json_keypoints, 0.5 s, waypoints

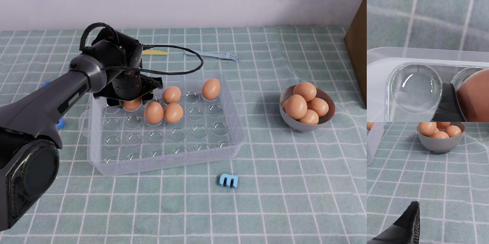R 175 -264 115, 92 13 -37, 13 -99 -4, 100. L 514 177 23, 33 8 -94, 21 -98 -1, 47. Camera 48 48 543, 61 1 -79, 0 -100 -2
{"right": {"points": [64.2, -280.0, 159.1, 167.0, -205.0, 116.8, 182.1, -323.8, 112.5]}, "left": {"points": [474.4, 167.2, 136.0, 520.7, 144.4, 22.6, 506.7, 209.5, 23.4]}}

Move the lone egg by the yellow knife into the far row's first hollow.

{"left": {"points": [448.2, 157.7, 197.8, 509.0, 162.9, 90.0, 487.0, 219.8, 97.8]}}
